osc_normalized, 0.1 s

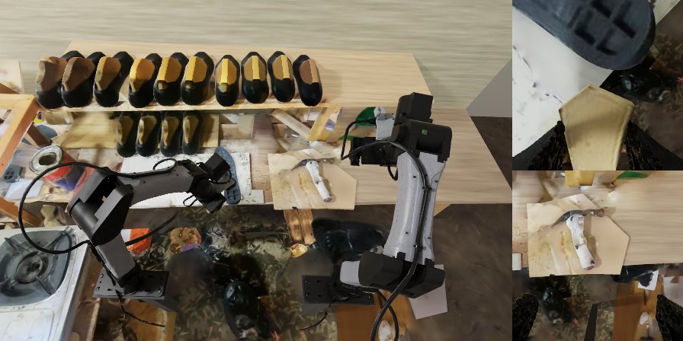R 280 -350 324, 48 2 -88, 0 -100 -2, 94. L 264 87 45, 15 -12 -98, -69 -72 -2, 45. Camera -159 -49 917, 54 0 -84, 2 -100 2

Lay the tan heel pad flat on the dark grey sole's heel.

[0.000, 0.000, 0.000, 0.000, 0.000, 0.000, -1.00, 0.003, -0.003, 0.003, -0.003, -0.003, 0.002, 1.00]
